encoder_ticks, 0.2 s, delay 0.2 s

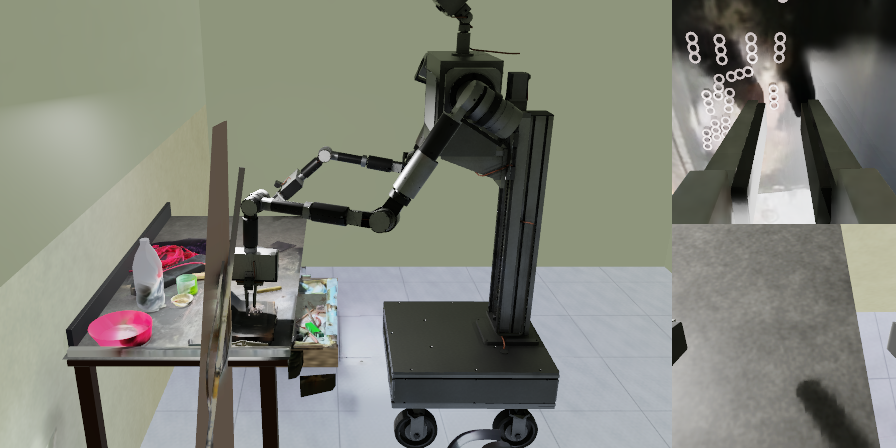R joints 111 -78 -88 -78 15 51 -6, 716 -412 73, 74 0 -67, 0 -100 0, 82. L joints -122 -88 111 -63 -13 90 -108, 695 378 34, 4 -2 -100, 100 1 4, 13. Torso joints 530. Base. Camera 440 2038 881, 1 -94 -34, -100 -1 0
3306,1162,1049,1161,2218,2633,1983,82,655,1047,3307,1336,1903,3072,822,13,530,0,0,2048

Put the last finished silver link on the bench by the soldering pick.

3306,1162,1049,1161,2218,2633,1983,82,656,1047,3307,1344,1903,3063,823,12,530,0,0,2048
